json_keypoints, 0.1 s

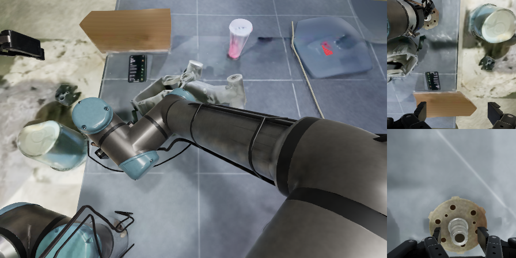R 298 248 58, 11 13 -99, -74 67 1, 57. L 371 352 413, 49 2 -87, -2 100 2, 87. Camera 72 2 749, 38 0 -92, 1 -100 0
{"right": {"points": [284.9, 232.7, 176.7, 326.5, 222.4, 58.2, 269.9, 274.0, 58.7]}, "left": {"points": [312.6, 349.3, 517.8, 369.9, 406.0, 413.9, 372.0, 298.5, 412.1]}}

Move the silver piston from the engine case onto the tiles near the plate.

{"right": {"points": [285.8, 233.6, 200.6, 336.2, 215.4, 82.1, 262.1, 282.9, 82.6]}}
